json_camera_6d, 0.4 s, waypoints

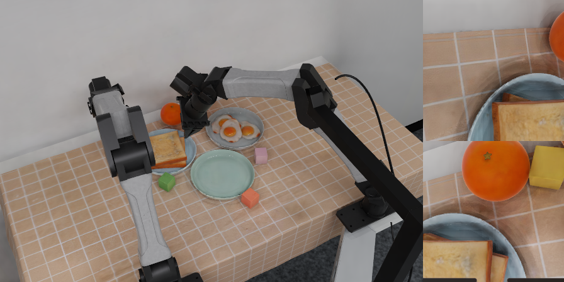R -74 -16 1391, -36 32 88, 92 -3 39, 0. L -211 16 1364, 21 28 94, 88 -46 -6, 0. Camera 1056, 0 -70 -72
{"right": {"position": [-0.074, -0.016, 1.391], "rotation": [-0.147, -0.947, 0.287, 0.922, -0.027, 0.386], "gripper": 0.000}, "left": {"position": [-0.211, 0.016, 1.364], "rotation": [-0.417, -0.842, 0.342, 0.885, -0.462, -0.059], "gripper": 0.000}}

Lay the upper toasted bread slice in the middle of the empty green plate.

{"right": {"position": [-0.079, 0.005, 1.414], "rotation": [-0.166, -0.944, 0.286, 0.921, -0.045, 0.388], "gripper": 0.000}, "left": {"position": [-0.204, 0.034, 1.385], "rotation": [-0.423, -0.835, 0.352, 0.881, -0.469, -0.055], "gripper": 0.000}}
